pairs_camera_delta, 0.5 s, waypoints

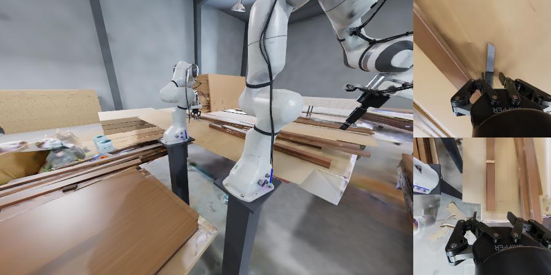R 630 -46 608, -22 78 59, 77 -23 59, 87. L -132 -242 1695, 8 92 38, -97 15 -17, 46. Camera 737, 1 -93 -36

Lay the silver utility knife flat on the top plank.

R: position x=+0 y=+0 z=+0 grip=+1 | L: position x=+0 y=-3 z=-2 rotation rx=-0.2 ry=-0.1 rz=+0.2 grip=-46
